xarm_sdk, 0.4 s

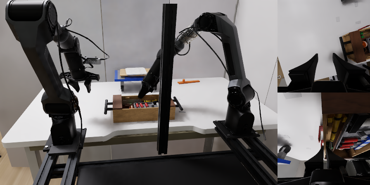R 279 14 63, 1 50 -87, -100 1 0, 5. L 225 271 131, 34 -8 -94, -25 -97 -1, 43. Camera -617 126 475, 91 -10 -40, -11 -99 0
right.set_servo_cartesian([278.8, 13.6, 63.3, -179.8, 30.0, -90.3])
right.set_gripper_position(43)
left.set_servo_cartesian([225.4, 270.7, 130.5, -179.7, -20.2, -14.6])
left.set_gripper_position(370)

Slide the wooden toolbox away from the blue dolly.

right.set_servo_cartesian([278.4, 12.5, 65.6, -179.9, 30.0, -90.1])
right.set_gripper_position(134)
left.set_servo_cartesian([225.4, 270.9, 130.4, -179.6, -20.1, -14.7])
left.set_gripper_position(377)
